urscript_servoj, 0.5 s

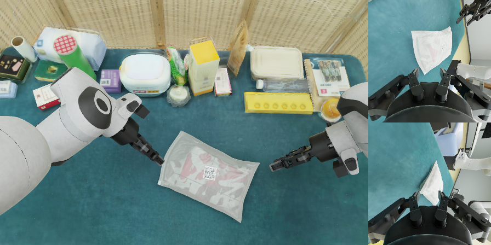R joints -8 26 -11 -118 41 98 57, 451 -255 106, -31 73 -60, -41 47 78, 53. L joints 0 16 -2 -129 -42 117 20, 440 105 110, -32 -60 -73, -49 -56 67, 60. Camera 272 10 866, 35 2 -94, 9 -100 1
servoj([-0.1431, 0.4599, -0.1980, -2.0635, 0.7159, 1.7090, 0.9950]) # right
rq_move(97) # right
servoj([-0.0022, 0.2869, -0.0415, -2.2584, -0.7369, 2.0360, 0.3476]) # left
rq_move(75) # left

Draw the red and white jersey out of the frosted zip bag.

servoj([-0.1949, 0.6003, -0.1791, -1.9945, 0.8436, 1.6494, 1.0713]) # right
rq_move(96) # right
servoj([0.0241, 0.4151, -0.0589, -2.2174, -0.8929, 2.0343, 0.3216]) # left
